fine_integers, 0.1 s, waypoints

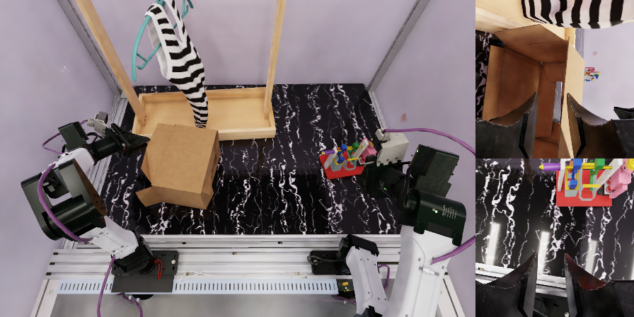R 174 -315 248, 74 12 -66, 19 -98 3, 30. L 362 333 156, 70 -64 -30, 2 -41 91, 34. Camera -118 7 853, 51 2 -86, 0 -100 -2
17432,-31474,24805,-28014,-2798,-12740,3019,36199,33314,15563,18847,5179,7611,3449

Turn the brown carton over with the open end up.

17063,-32235,25173,-28282,-2542,-11598,3048,37858,34151,17378,17911,4817,7705,3480
